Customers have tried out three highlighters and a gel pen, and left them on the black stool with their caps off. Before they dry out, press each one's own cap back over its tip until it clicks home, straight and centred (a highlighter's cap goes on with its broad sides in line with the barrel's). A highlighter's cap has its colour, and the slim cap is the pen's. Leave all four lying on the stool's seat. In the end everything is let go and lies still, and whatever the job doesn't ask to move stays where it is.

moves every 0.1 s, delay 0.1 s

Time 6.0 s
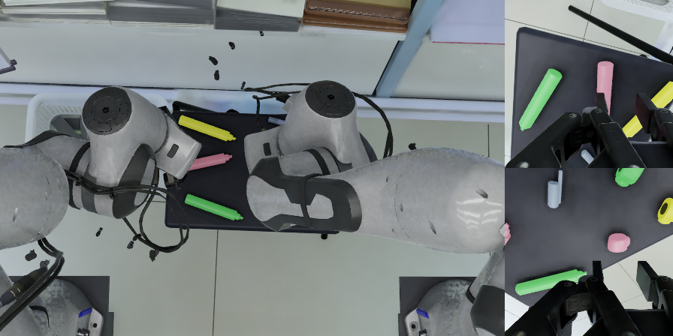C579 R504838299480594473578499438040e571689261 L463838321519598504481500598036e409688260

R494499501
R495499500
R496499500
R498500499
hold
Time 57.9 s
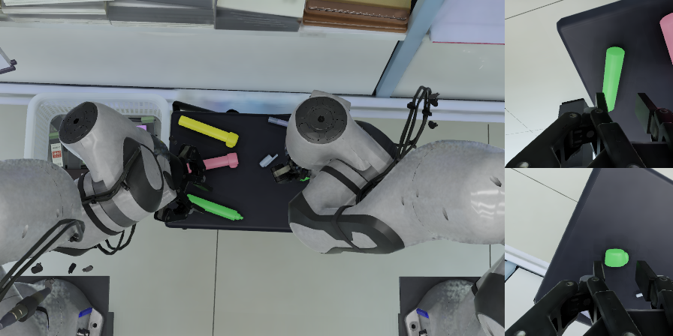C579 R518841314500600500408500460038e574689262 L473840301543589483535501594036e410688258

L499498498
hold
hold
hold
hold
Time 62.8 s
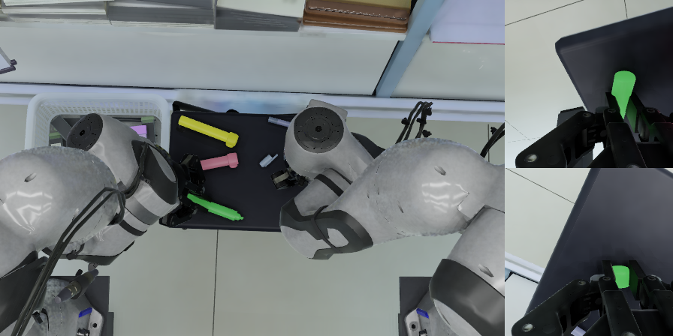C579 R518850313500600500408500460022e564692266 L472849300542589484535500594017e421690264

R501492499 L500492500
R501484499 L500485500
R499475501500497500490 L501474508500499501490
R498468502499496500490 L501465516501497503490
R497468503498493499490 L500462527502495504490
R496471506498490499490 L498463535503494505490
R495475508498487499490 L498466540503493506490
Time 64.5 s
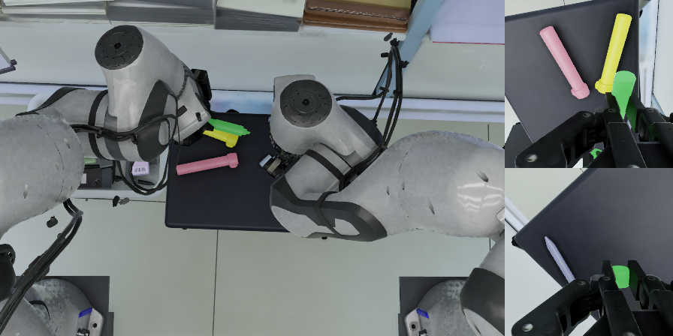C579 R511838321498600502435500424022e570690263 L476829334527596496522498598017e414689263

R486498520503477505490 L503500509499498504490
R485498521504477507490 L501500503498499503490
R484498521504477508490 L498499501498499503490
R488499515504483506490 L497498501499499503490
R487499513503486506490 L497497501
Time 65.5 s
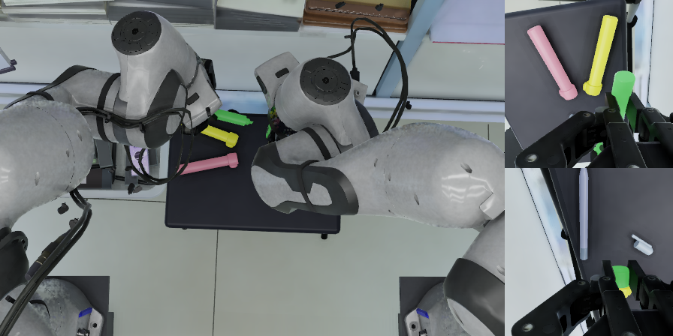C579 R504836330482598504475499403022e567691266 L477829338522597496520500598017e416690266

R489499507502495504490
R489499506501495503490 L500499499
R490499505501497502490
R490499504
R491500503
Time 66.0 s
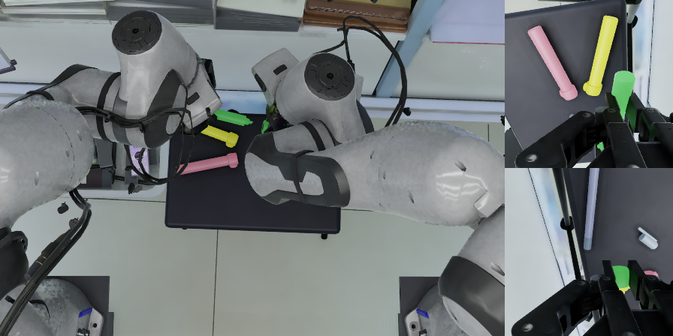C579 R502836332478598504481500402022e566691266 L477829338522597496520500598017e416690266

R492500502
R494500502
R495500502
R495500502
R495500502
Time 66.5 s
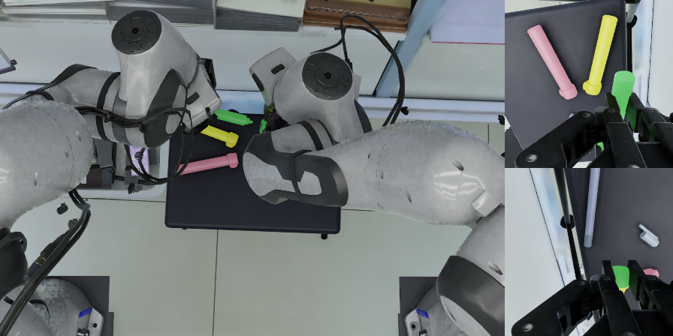C579 R501835332478597504481500402022e565692267 L477829338522597496520500598017e416690266

R495500501
R496500501
R498500500
hold
hold
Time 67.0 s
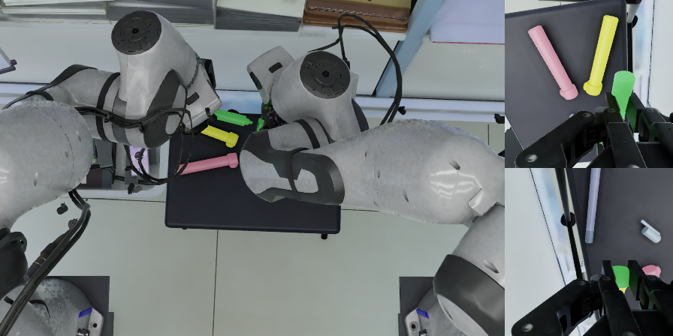C579 R500835333478597504481500402022e564692267 L477829338522597496520500598017e416690266

hold
hold
R499500499 L501499500
hold
R498499499 L502499500
R497499500 L502500499
R497499500 L503500499
R497499500 L503500499
R497500500 L503500499
R497500499 L503500500
R498500499 L503501500
R498500499 L502501500
L502500500
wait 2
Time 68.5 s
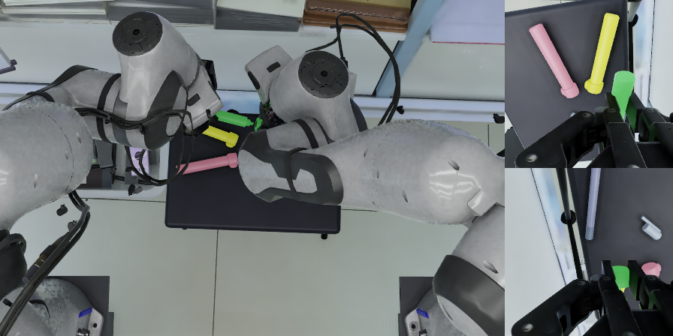C579 R499835333477597505481500402022e564692267 L477829337522597496520500598017e416689265

hold
hold
hold
hold
hold
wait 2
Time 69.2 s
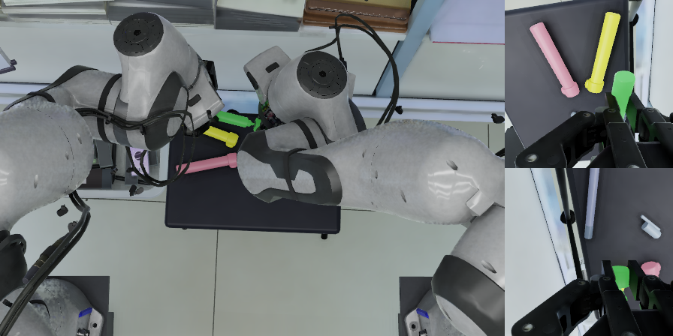C579 R499835333477597504481500402022e564692267 L478829337522597495520500598017e416689265

hold
hold
hold
hold
hold
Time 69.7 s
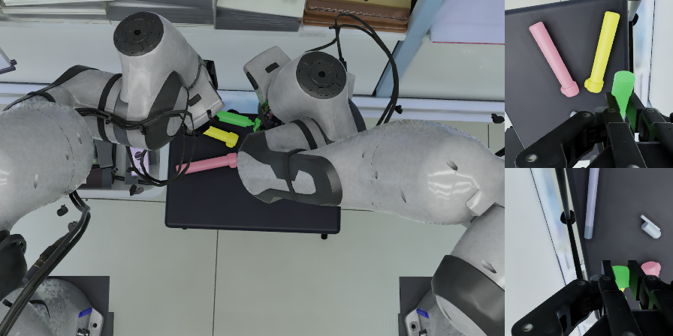C579 R499835333478597504481500402022e564692267 L478828337522597496520500598017e416690265

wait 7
L500501501
L500502501
R499500500 L500502501
L500502501
R498500500 L501502501
L502501501
R498500500 L502501501
R498500501
R498500501 L502500500
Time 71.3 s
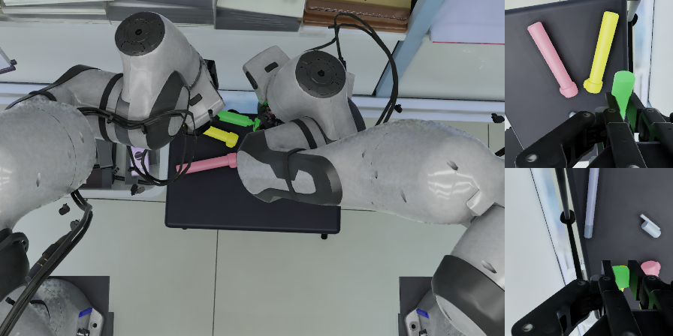C579 R498835333477597504481500402022e564692267 L478829338522597496520500598017e416690266

R498500501
R498500501 L502500499
R497500501 L502500499
R494499501 L505501498
R490498502 L508502498
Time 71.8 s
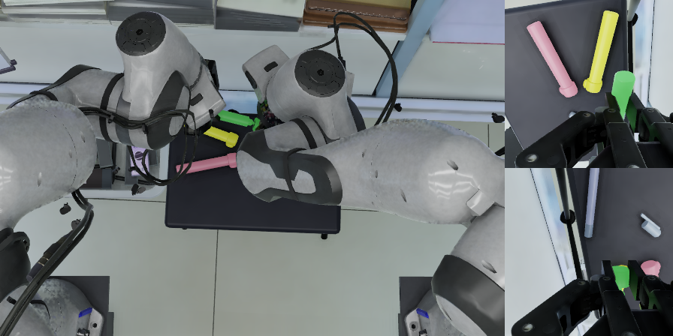C579 R498835333478597504481500402022e564692267 L478829338522597496520500598017e417690266

R485497503 L513503497
R481495504 L517504497
R477495505 L520505496
R471492506 L526505495
R471490506 L525504495
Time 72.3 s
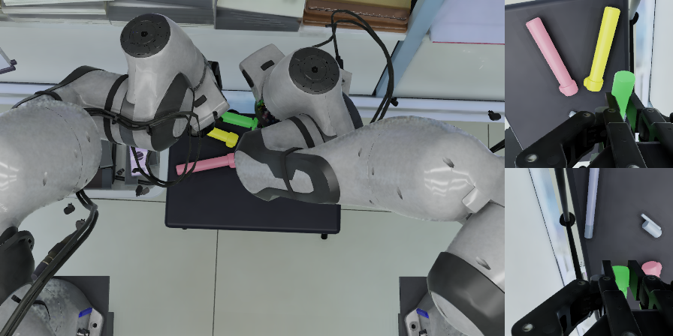C579 R498836333479598503481499402022e563692268 L479830337522598496520500598017e418690266

R471489506502500503490 L524502495
R472488505502500503490 L521500495
R472487504502499504490 L521499494
R472486504503499504490 L521498494
R472486504503499504490 L521498494
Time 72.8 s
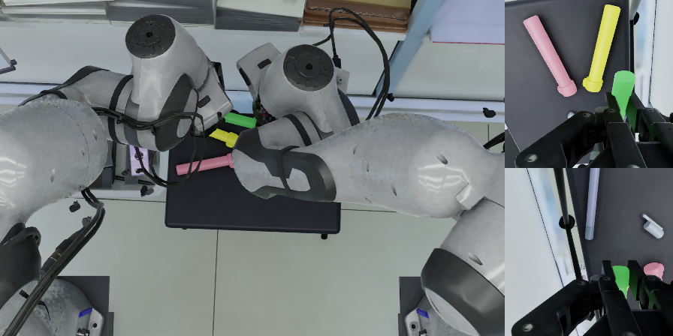C579 R498837334481598502480498402021e562693269 L480831337521598496519500598017e419691268

R478487503503499504490 L515496496
R483488502503499504490 L510495497
R486489501503499504490 L507494497
R489490500503499504490 L504493498
R492491500503499504490 L501493499
R495492499503499504490 L498492499
R495492499503499504490 L498492499
R498493498503499504490 L495491500
R501494497503499504490 L493491500
R502494496502499504490 L492491500
R502495496502499503490 L493491499
R503495495502499503490 L493492498
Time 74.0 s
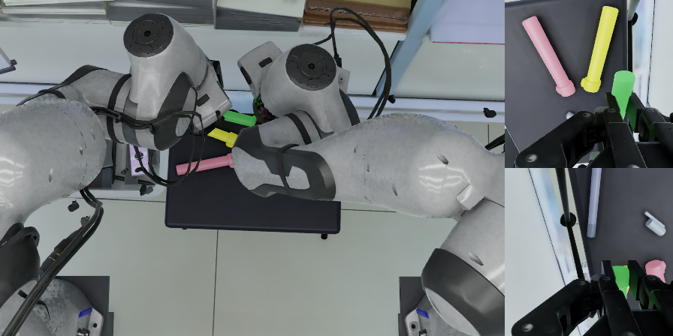C579 R497836334480598503479499402021e562693269 L480831338521598496519500598017e419690268

R503496495502498502490 L493493498
R503496494502498502490 L493493498
R503496494502499502490 L493493498
R503497494 L493494497
R503498494 L494495498
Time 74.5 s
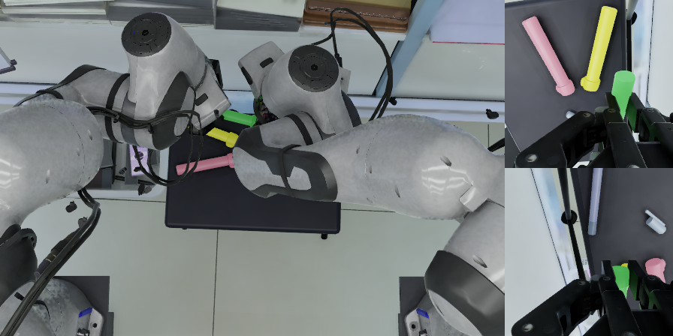C579 R497835334478598504480500402021e563692268 L480830338522597496519500598017e418690267

R504501496 L495497499
R505503497 L496500500
R506504499 L496501501
R506505499 L497502502
R506506500 L497502502
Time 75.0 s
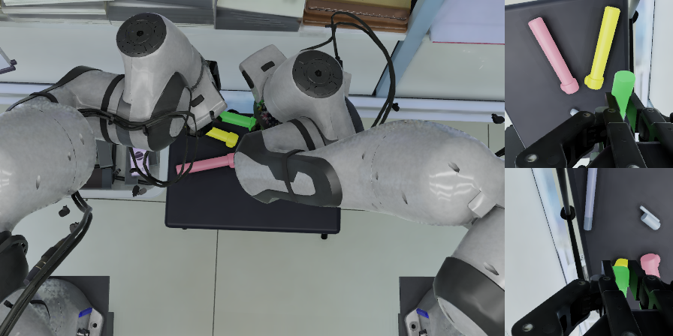C579 R496834333477597505480500402021e564692267 L479828337523597496520500598017e416690265

R506506500 L497503502
R503505500499500499514 L499503502
R501504501499500499505 L501504501
R501504501499500499517 L501504501
R499503503500500499510 L503504500
R497501504500500500509 L504503500
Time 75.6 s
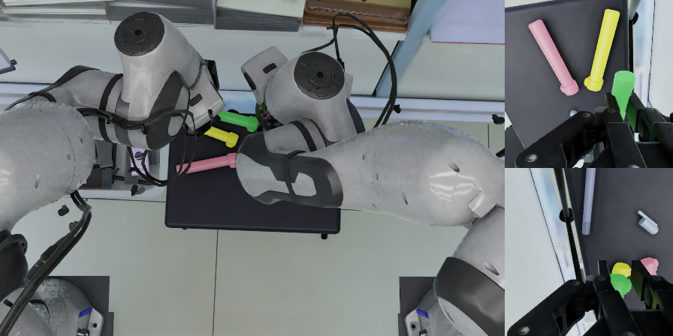C579 R497834332477597504481500402029e564692267 L478828337523597496520500598017e416690265

R496500505 L505503499
R495499507 L506503499
R495499508 L506503498
R495499508 L506503498
R495499507 L505503499
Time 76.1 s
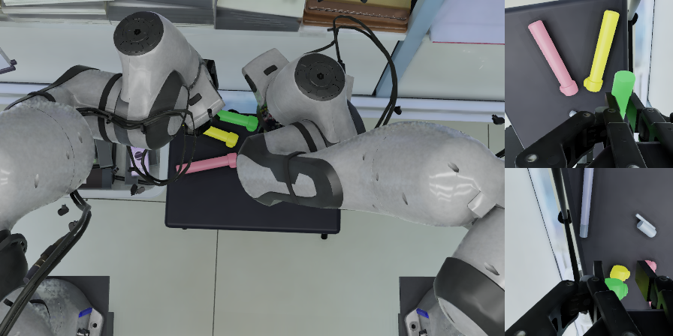C579 R498835332477597504481500402038e564692267 L478828337523597496519500598017e416690265

R496500505 L504503500
R497502503 L503503501
R502501501 L500503502
R507499499 L497501504
R514498498 L494502496499500498490
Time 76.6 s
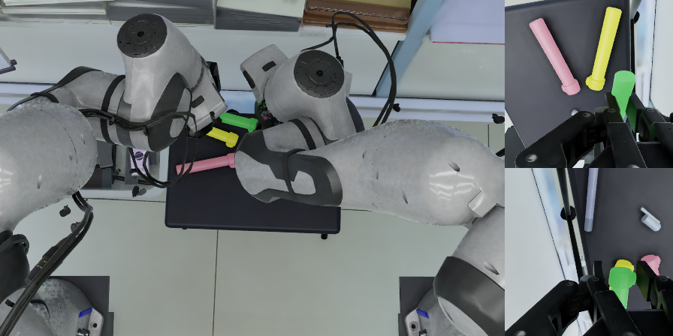C579 R497834333476597505481500402038e564692267 L479829337522597495520500598017e416690265

R519496496 L490504489499501497490
R522496495 L487508475499503494490
R524496494500500500500 L485512463498505493490
R525495495500501501500 L482514452498506493490
R526496498 L481515442497508493490
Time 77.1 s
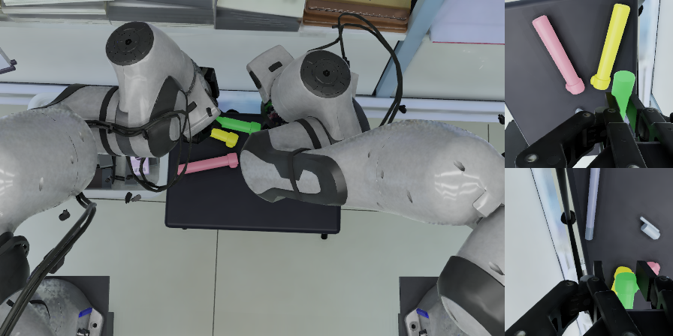C579 R500834333477597505481500402038e565691267 L479831335527596495520499598017e416690265

R526497503 L479517434496509493490
R527498509502503502500 L477520427495511493490
R527498514502503502489 L478523425495511493490
R522500507502502502489 L485519439497509492490
R516501500501501501492 L490518449498507492490
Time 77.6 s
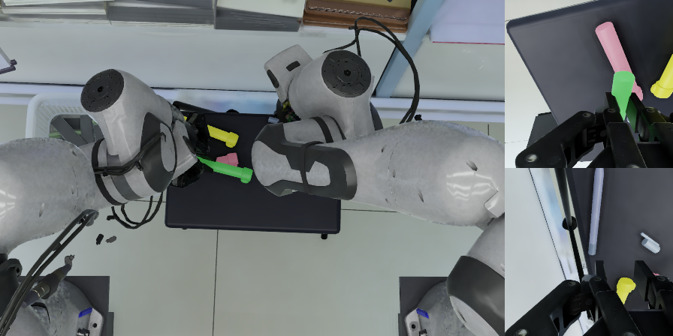C579 R506835333475597504479499402031e568691266 L475839314536593489528501596017e415689262

R512500497 L493513466499505494490
R513501497501501501500 L494514473499504495490
R516502498 L495517478499504496490
R515502499 L497515483499503497490
R517503499502501501500 L498514488499503498490
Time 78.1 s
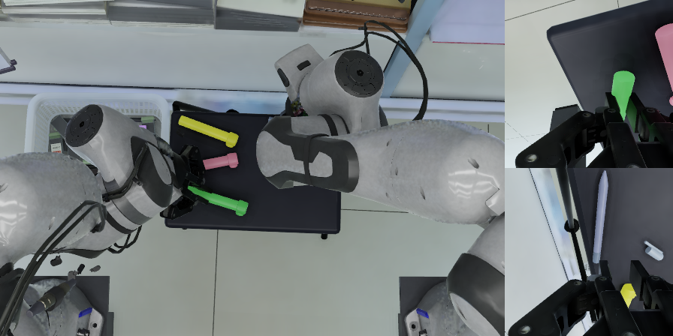C579 R509836334474596505477499403027e568691266 L473845303542590486533500594017e417689262

R517503499502502501500 L499512492
R519504499502502501500 L501509496
R520505499502502501500 L503507497
R520505500 L504505498
R519505500501501501500 L504503498
